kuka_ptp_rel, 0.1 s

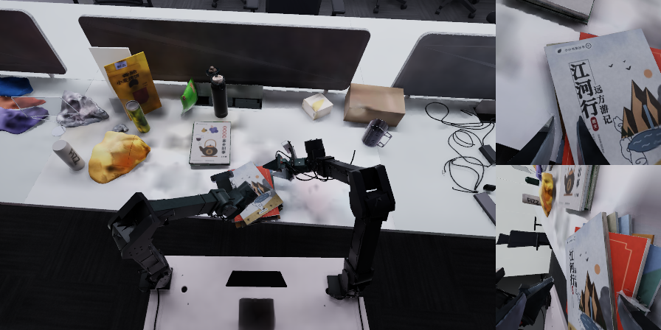R joints 14 115 67 -6 -60 26, 381 -47 92, 6 91 -40, 21 -40 -89, 88. L joints -54 92 52 -27 -35 -66, 278 97 76, 64 8 -77, 30 -94 15, 22. Camera -166 26 978, 54 1 -84, 3 -100 1

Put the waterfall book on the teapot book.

R: PTP_REL {A1 -0.27, A2 -0.21, A3 -0.49, A4 -0.59, A5 -0.37, A6 -0.97}
R: GRIP(88.2)
L: PTP_REL {A1 -0.59, A2 0.83, A3 0.39, A4 -0.62, A5 -0.49, A6 -1.72}
L: GRIP(21.7)
